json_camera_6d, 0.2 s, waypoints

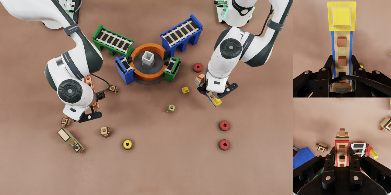R -245 13 970, -7 9 99, -96 25 -9, 31. L 284 -35 1014, 3 36 93, -85 50 -16, 31. Camera 1059, -1 -33 -94
{"right": {"position": [-0.245, 0.013, 0.970], "rotation": [0.258, 0.964, -0.069, -0.964, 0.252, -0.089], "gripper": 0.031}, "left": {"position": [0.284, -0.035, 1.014], "rotation": [0.528, 0.787, -0.319, -0.848, 0.504, -0.161], "gripper": 0.031}}

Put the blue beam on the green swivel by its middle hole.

{"right": {"position": [-0.236, 0.007, 0.953], "rotation": [0.260, 0.964, -0.056, -0.964, 0.256, -0.068], "gripper": 0.000}, "left": {"position": [0.203, -0.020, 0.979], "rotation": [0.759, 0.609, -0.230, -0.650, 0.718, -0.247], "gripper": 0.000}}
